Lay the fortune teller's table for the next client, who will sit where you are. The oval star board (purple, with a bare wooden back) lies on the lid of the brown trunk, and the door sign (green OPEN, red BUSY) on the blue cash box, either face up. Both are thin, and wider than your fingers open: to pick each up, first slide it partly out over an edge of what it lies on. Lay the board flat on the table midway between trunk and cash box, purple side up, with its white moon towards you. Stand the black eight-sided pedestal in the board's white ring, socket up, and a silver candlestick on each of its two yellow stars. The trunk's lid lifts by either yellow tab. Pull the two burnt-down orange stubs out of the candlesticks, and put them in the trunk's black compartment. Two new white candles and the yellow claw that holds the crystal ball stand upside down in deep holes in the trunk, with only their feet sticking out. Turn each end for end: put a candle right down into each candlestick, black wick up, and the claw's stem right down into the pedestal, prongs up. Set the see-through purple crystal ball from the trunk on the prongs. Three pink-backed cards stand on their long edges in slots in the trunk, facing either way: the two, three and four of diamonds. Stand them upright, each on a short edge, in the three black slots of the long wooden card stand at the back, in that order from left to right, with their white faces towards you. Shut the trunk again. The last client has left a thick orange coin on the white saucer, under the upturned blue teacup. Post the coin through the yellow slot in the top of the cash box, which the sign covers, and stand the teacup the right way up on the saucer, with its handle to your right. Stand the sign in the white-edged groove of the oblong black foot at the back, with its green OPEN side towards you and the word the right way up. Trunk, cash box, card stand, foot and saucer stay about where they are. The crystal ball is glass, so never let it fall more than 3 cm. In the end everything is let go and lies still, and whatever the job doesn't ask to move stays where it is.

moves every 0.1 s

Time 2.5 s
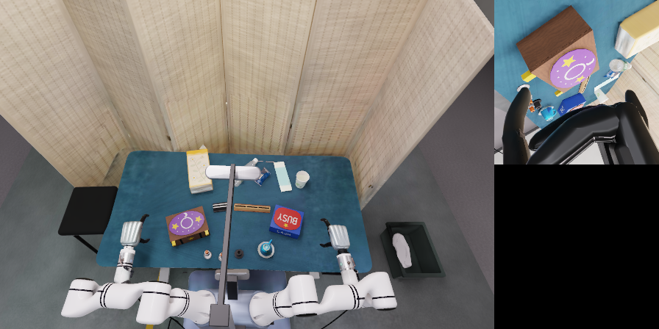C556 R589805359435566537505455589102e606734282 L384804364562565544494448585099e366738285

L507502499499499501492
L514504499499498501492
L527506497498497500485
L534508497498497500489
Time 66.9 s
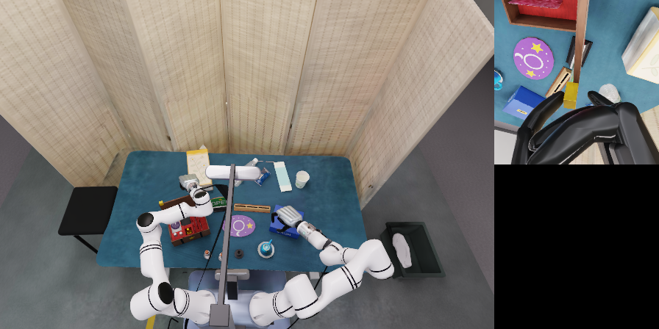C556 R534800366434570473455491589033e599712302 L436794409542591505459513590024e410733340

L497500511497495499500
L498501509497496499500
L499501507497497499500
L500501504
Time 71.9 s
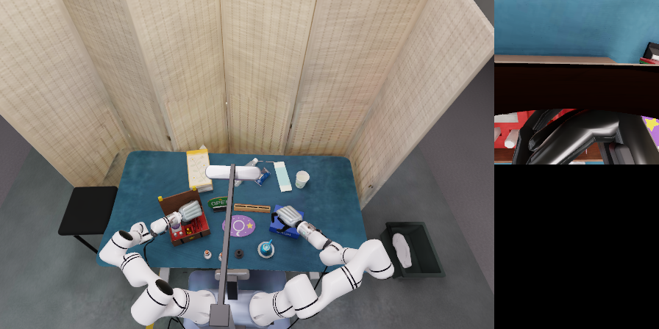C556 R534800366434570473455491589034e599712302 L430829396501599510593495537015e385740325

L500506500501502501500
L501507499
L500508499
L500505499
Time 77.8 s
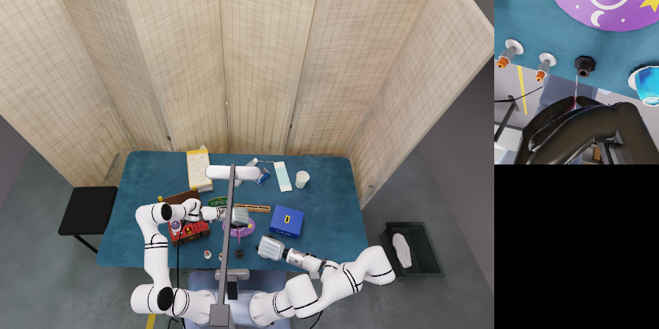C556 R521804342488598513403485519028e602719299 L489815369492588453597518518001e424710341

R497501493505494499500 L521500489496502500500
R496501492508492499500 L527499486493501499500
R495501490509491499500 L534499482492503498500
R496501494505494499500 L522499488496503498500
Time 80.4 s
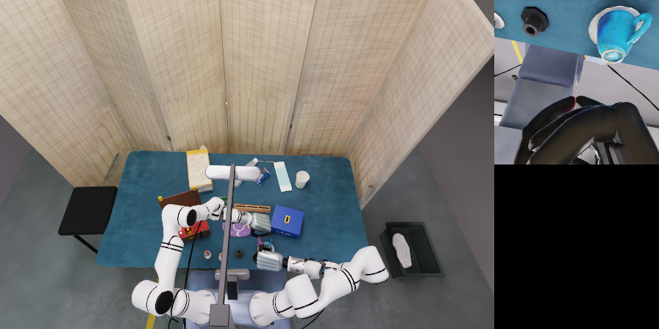C556 R517807337483592536402488487028e602728302 L514814358494578438599515509001e443714341

R499501502501499497500
R498502505501499496500
R499504509502499495500
R499503506501499497500
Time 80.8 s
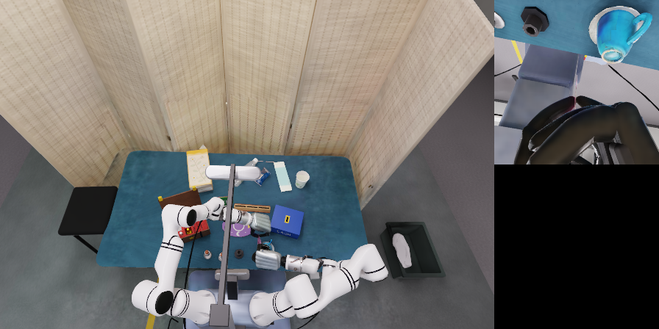C556 R516808338487592538401492485028e601727303 L514814358494578438599514509001e443714341

R499503505
R500503506
R500504507
R499503506
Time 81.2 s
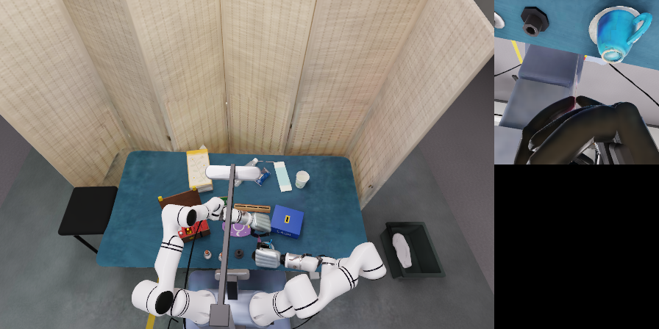C556 R516810341488592537401493485028e601728305 L514814358494578438599514509001e443714341

R499503505
R499503506
R499502504500500500476
R499500502501500500476
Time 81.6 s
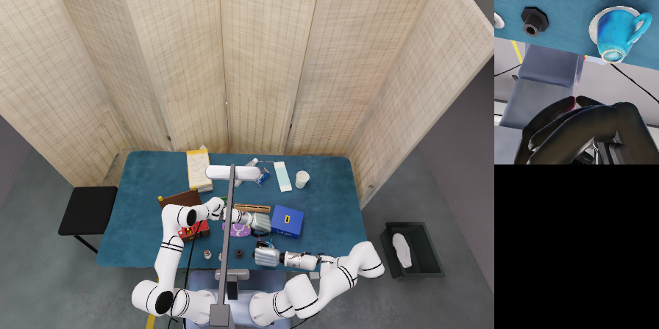C556 R516811342488592537401493484003e600729306 L514814358494578438599514509001e443714341

hold
hold
hold
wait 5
L500501500499500500526
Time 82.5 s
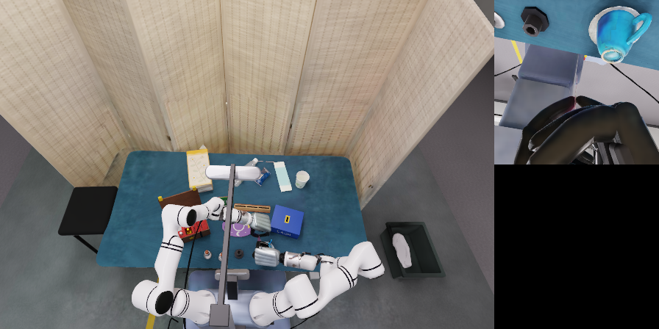C556 R516811342488592538401493484001e600729306 L514814358494578438599514509003e443714341

L500501500499500500526
L500501500500500500518
L500500500500500500506
hold
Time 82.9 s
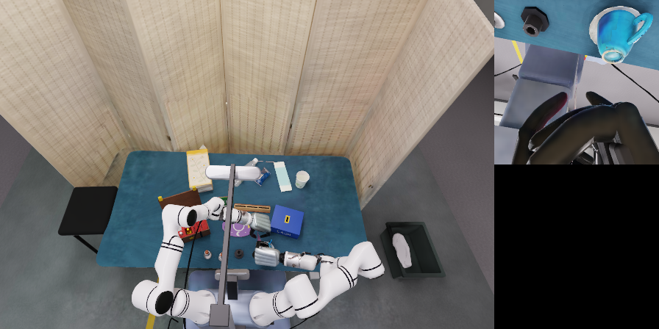C556 R516811342488592538401493484001e600729306 L514814358494578438599515509020e443714341

hold
hold
L500496505500500500494
L499491509500500500494
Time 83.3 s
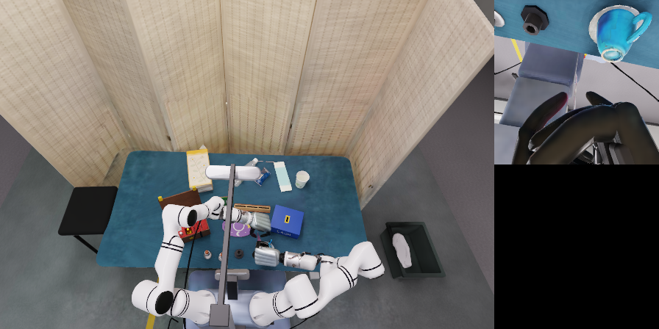C556 R516811342488592538401493484001e600729306 L514813359495577437598515509020e443714341

L490488515502500499500
L481486519503500498500
R501501501498502500500 L471491518503499497500
R501501503496503500500 L465497514503499497500
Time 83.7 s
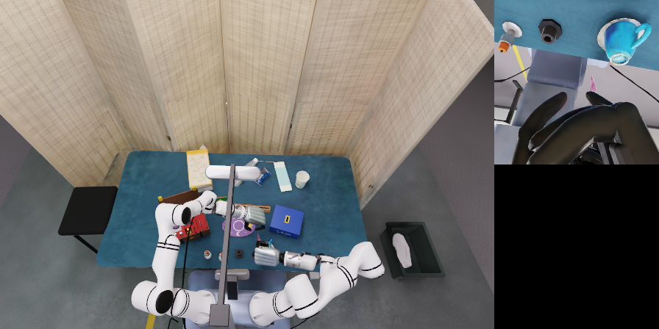C556 R516811342488592537401493486001e600729306 L506809365497580441599511509020e437712341

R501501504496503500500 L465500510502498497500
R501501507494504501500 L466501509503498496500
R501502509492506501500 L465502509503497496500
R501501511492507501500 L464503509503496496500
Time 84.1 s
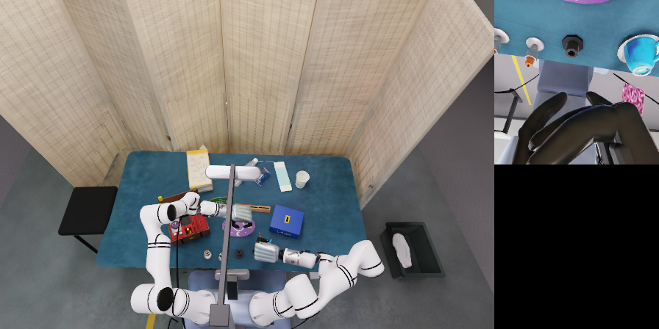C556 R516811345489595528401490494001e600728307 L492810369501584445599506512020e425712342

R500501506495504500500 L478501506501498498500
R501501507494505500500 L478502505501497498500
R501502510491507501500 L471503508505498497500
R501501513491508502500 L462506509504496497500
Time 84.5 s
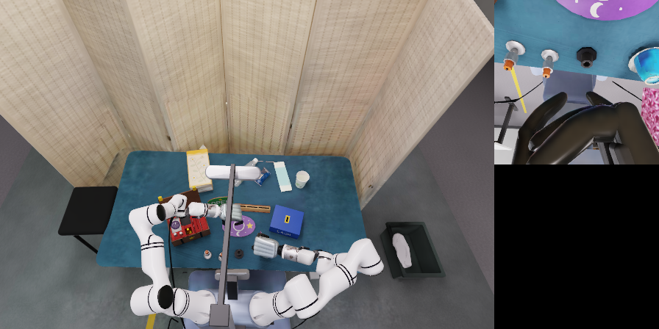C556 R516812348490598518401489504001e599727308 L481811372506586450599502515020e416714341

R501501508495504501500 L477503505502497498500
R501501507494505500500 L478504505503497498500
R501502510492507501500 L471505507505496497500
R501502513491509501500 L463508509505494497500
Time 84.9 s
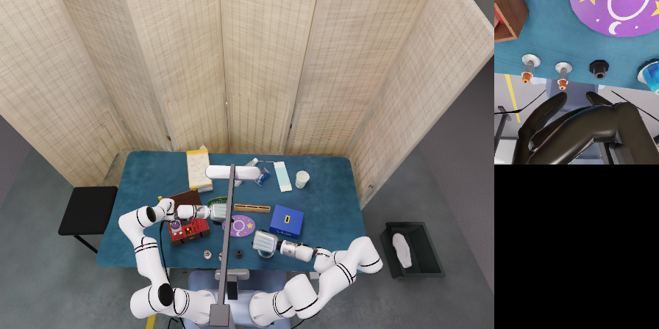C556 R517812352489599508402488515001e599726309 L470813374510589456598498519020e407717339

R501501508495505500500 L478504505502496498500
R500501507495505501500 L479505505503496498495
R501502510492508501500 L472507508506495498495
R501502513491510502500 L462510510506493498500
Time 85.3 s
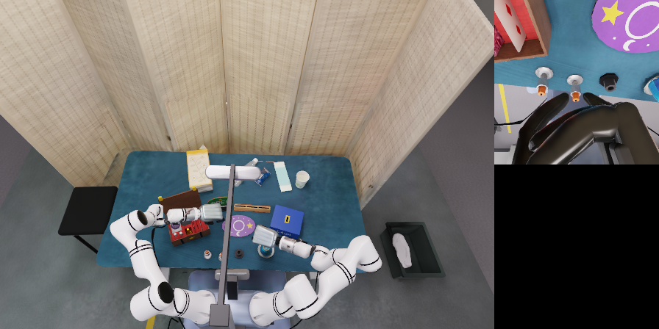C556 R517813355488599500404489526001e598726310 L460816377515592463597494524015e400721336

R500501508495505501500 L478505506503496498500
R500501508495506501500 L479506506504496498500
R501502512493508501500 L473509507507495498500
R501502513492510501500 L463513508507493498500
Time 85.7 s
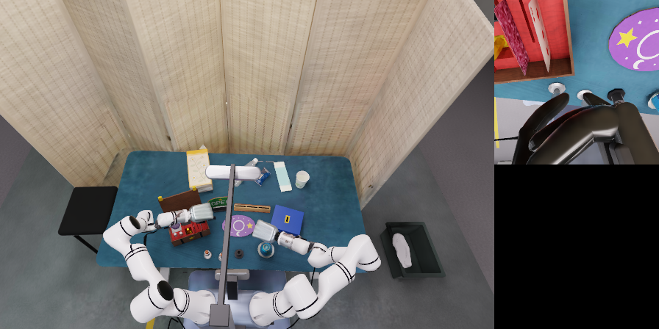C556 R518814359486599492408490537001e598726311 L449819380519594472595490529015e393726332

R500501508495506501500 L479507504503495498500
R500502508495506502500 L480508505504495499500
R501503512493509501500 L474511507507494498500
R501503515492511501500 L466515507507492498500
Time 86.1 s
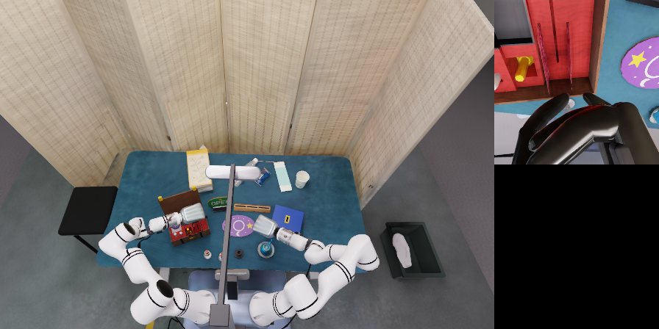C556 R518815364483598485413492548001e597727312 L438822383522596481592485535015e388733328

R500502516491514502500 L471519506507493498500
R500503519490516503500 L475522507507494498500
R499504521490518505500 L485520503504496499500
R500504524492518503500 L494514500
